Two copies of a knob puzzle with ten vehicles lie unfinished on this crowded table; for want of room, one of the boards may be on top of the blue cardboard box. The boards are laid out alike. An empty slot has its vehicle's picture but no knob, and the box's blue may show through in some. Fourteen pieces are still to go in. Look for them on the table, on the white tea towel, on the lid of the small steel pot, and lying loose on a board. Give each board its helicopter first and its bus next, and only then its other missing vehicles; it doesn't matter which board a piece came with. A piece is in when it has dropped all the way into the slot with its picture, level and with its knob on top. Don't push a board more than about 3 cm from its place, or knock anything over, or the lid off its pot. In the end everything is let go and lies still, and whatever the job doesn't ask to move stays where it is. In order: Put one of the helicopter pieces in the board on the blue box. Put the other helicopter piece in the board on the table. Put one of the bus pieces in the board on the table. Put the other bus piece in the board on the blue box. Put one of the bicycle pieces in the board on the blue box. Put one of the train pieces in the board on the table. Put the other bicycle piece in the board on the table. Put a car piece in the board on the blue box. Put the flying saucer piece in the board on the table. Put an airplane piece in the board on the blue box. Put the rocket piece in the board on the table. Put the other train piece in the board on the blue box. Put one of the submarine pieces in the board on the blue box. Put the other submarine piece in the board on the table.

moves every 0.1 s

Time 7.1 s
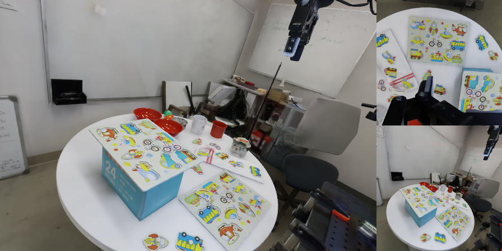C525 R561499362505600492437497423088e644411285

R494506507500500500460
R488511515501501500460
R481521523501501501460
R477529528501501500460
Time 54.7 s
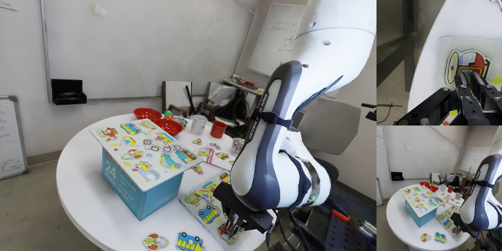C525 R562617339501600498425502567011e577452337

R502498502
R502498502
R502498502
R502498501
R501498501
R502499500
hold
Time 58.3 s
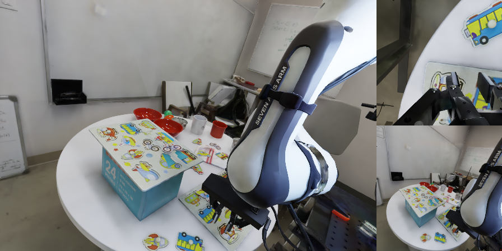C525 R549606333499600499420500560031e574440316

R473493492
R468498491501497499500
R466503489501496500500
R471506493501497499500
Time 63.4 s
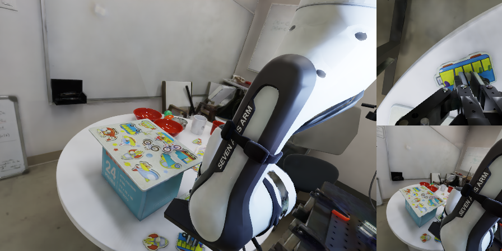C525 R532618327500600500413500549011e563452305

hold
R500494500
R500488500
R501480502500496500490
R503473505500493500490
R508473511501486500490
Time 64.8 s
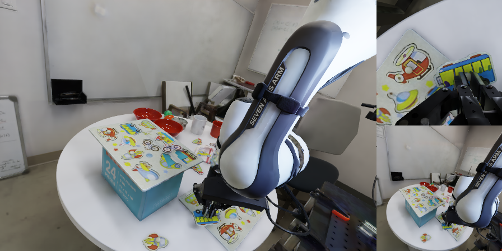C525 R542607342502600499400502506011e572442315

R512499523500474501490
R512501523500474502490
R511502523500474502490
R506502517501481502490
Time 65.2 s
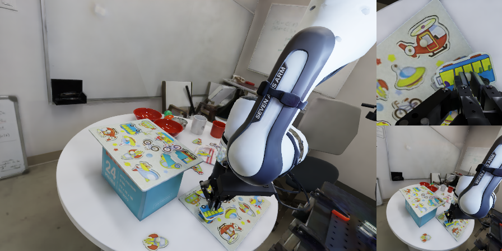C525 R547608349502600498401502483011e576441322

R503506514502483502490
R500509510502483502490
R499512509502483502490
R499512508502487503490
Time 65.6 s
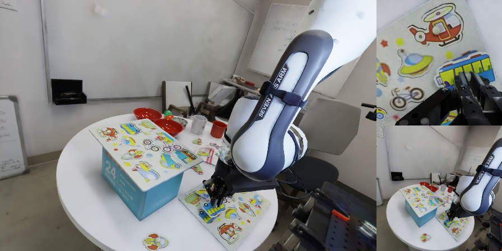C525 R549608352503600498405502470011e577442325

R498515507502490503490
R496517505502491502490
R495518503502492502490
R492519503503492502490
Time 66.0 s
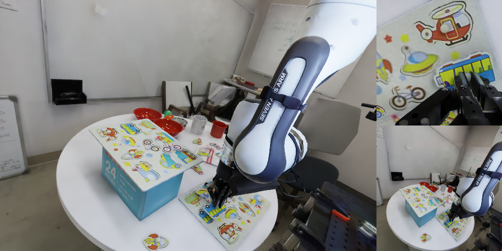C525 R550610352503600497406502465011e577443328

R490519503503492503490
R490518504503493503490
R490515505502494503490
R491513505502495503490
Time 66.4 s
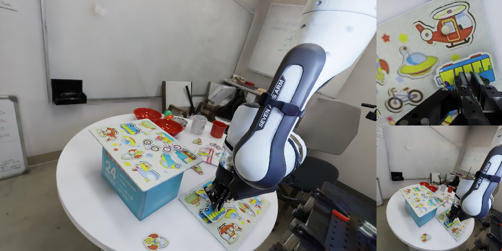C525 R550612352503600498408502461011e576445329

R491511506502496503490
R491510506502496503490
R490509505502497502490
R490509505502497502490
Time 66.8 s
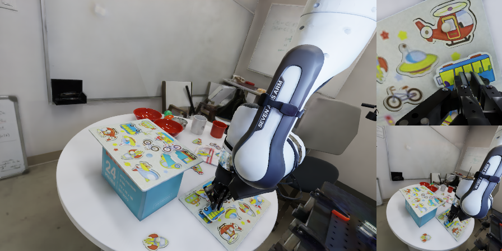C525 R550613352502600498408501460011e576446330

R492509503502497502490
R495507502
R498505501
hold
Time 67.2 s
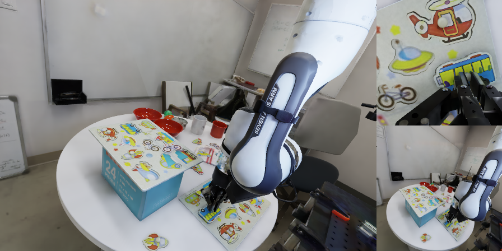C525 R548616353501600500409501458011e575449330

hold
R500497501
R500497500
R501497499
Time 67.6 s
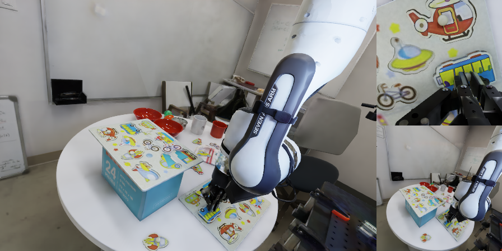C525 R548616353500600500409500458011e574449331

R501497499
R501497499
R501497499
R501497499
R501497499
R501497499
R501497499
R502498498
R502499498
R502499498
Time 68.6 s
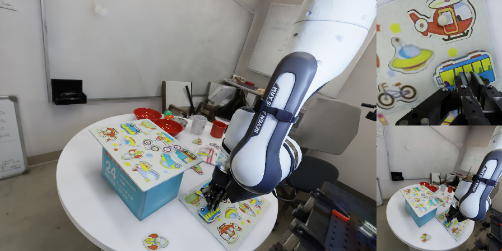C525 R548615353500600500409500458011e575448331

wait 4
R499503501
R499505503500499500490
R499506503
R499507503
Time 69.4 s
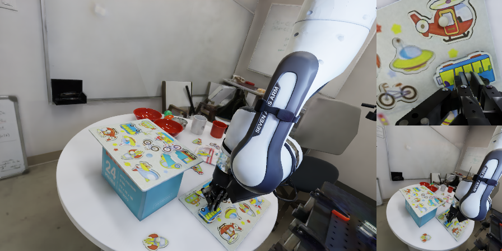C525 R548615353500600500409500458011e575448331

R499507503
R499507502
R499507502
R499508502
R499508502
R499508502
R498507502
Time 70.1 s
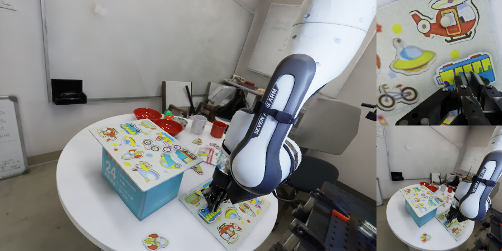C525 R549616353501600500410501457011e575449331

R498505502
R497504502
R497503502
R498502501
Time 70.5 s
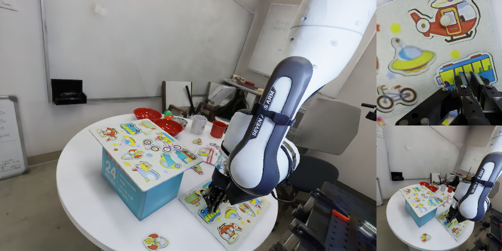C525 R548617353501600499410500457011e574450332

R498503501
R499503501
R499503501
R499503501
R499503501
R499503501
R499503501
R499503501
R499503501
R499497500
R499491500
R499491500
R499492500
R499494500
R498496500
R498497500
R499498500
R499498500
hold
R500499500
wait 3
R500500500
hold
R500501500
R500502500
R500503500
R500503500
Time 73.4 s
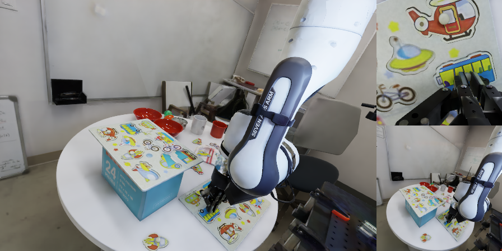C525 R548617354500600500410500457011e574450332

R500503500
R499502500
hold
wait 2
R499501500500500500520
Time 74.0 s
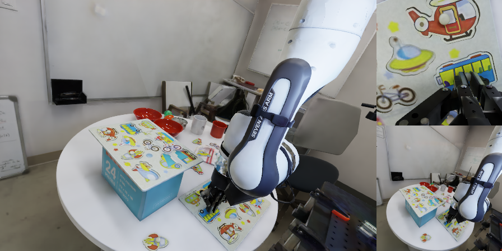C525 R548618354500600500410500457011e574451332

R500501500500500500520
R500501500500500500519
R500501500500500500509
hold
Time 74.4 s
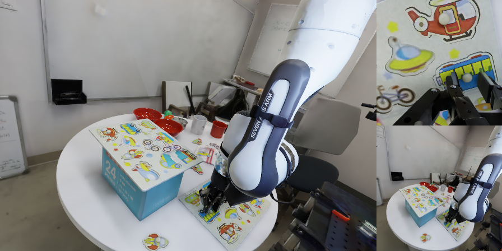C525 R548618354500600500410500457031e574451332

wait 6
R500492500
R500486500
R505474505500503500500
R511462510500507499500
R523459518499513499500
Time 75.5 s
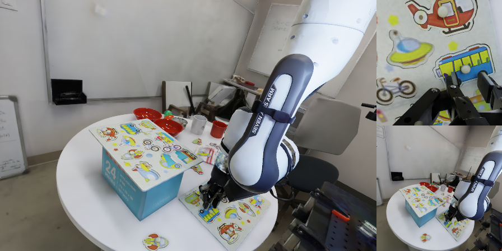C525 R547614356499600502409500459031e575449332

R533461524498517498500
R532469519497516498500
R535475521497518498500
R536480522497520499500
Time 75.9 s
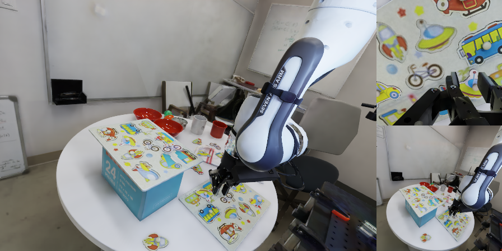C525 R555608365499600502404500473031e582442333

R531484517497517499500
R533486519497518499500
R534486522496520499500
R530487518496517499500
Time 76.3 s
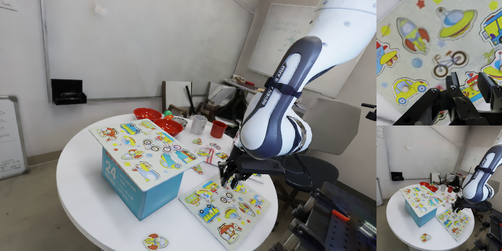C525 R564606373500600502401500489031e587441337

R531487520496518499500
R531488523497520500500
R526489519497517500500
R527491522497518500500
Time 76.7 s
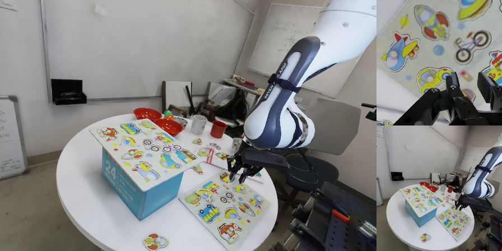C525 R573605381501600503400501504031e591440340

R528491525496520500500
R524492521496518501500
R525493524497518501500
R527493525497519501500
